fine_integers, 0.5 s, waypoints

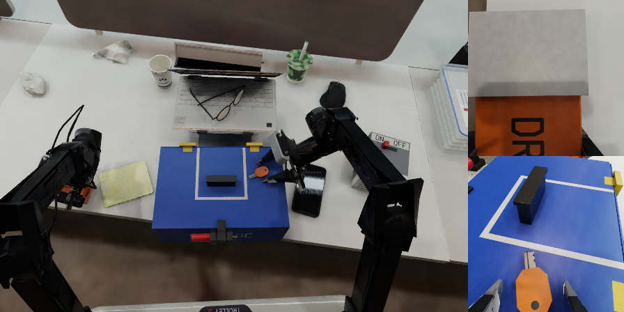R 360 -112 139, -18 85 -50, 98 21 0, 49. L 375 407 29, 8 49 -87, 99 -15 0, 68. Camera 4 8 850, 49 -5 -87, -4 -100 4
35979,-11168,13918,-13858,-17124,-8042,4869,37497,40665,2897,-20871,-17892,-5614,6791

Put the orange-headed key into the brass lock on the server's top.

35983,-11073,13853,-13947,-16986,-8051,3500,37486,40705,2906,-20824,-17939,-5560,2768
